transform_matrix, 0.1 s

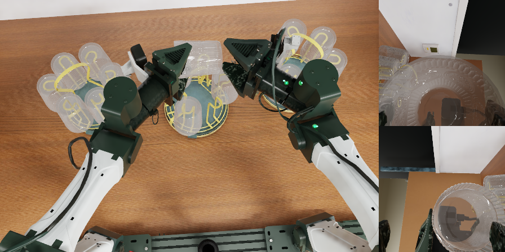R 361 -59 346, 64 77 -1, 1 -2 -100, 84. L 374 28 320, 72 -69 -4, 4 -2 100, 78. Camera 15 32 903, 34 0 -94, -6 -100 -2
right matrix: 0.771 0.005 0.637 0.361 -0.637 -0.019 0.771 -0.059 0.016 -1.000 -0.011 0.346; gripper: 0.084
left matrix: 0.691 0.041 0.721 0.374 0.722 -0.022 -0.691 0.028 -0.012 0.999 -0.045 0.320; gripper: 0.078

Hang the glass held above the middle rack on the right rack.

right matrix: 0.771 0.001 0.637 0.368 -0.637 -0.014 0.771 -0.046 0.010 -1.000 -0.010 0.342; gripper: 0.085
left matrix: 0.691 -0.001 0.722 0.372 0.722 -0.003 -0.691 0.030 0.003 1.000 -0.001 0.336; gripper: 0.037
